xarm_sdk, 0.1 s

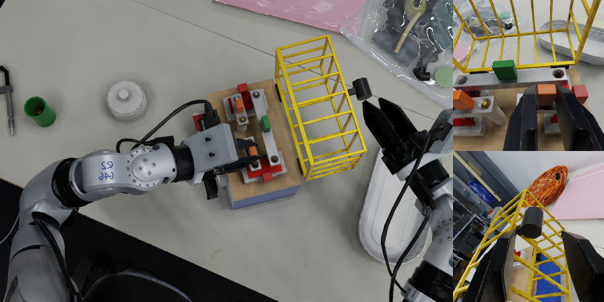R 412 -153 222, 63 77 -8, 56 -52 -64, 39. L 303 -14 168, 55 -73 -41, -81 -58 -7, 14. Camera 101 -53 940, 24 9 -97, 37 -93 0
right.set_servo_cartesian([412.3, -152.9, 221.9, -96.8, -49.6, -34.2])
right.set_gripper_position(403)
left.set_servo_cartesian([302.8, -13.5, 168.3, -170.9, -65.5, -62.9])
left.set_gripper_position(141)

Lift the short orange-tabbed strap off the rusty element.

right.set_servo_cartesian([412.3, -152.9, 221.9, -96.7, -49.6, -34.2])
right.set_gripper_position(413)
left.set_gripper_position(0)
